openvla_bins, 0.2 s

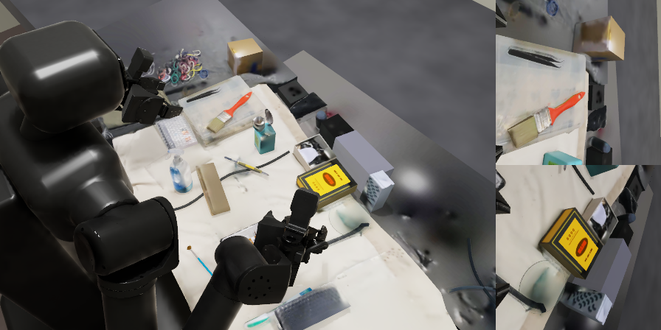R 142 144 1004, 35 -18 92, 91 29 -29, 64. L -209 -193 1231, 71 -3 70, 52 70 -49, 105. Camera 1028, 0 -58 -82

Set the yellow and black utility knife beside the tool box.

111 101 148 99 101 83 67 128 128 128 128 128 128 255
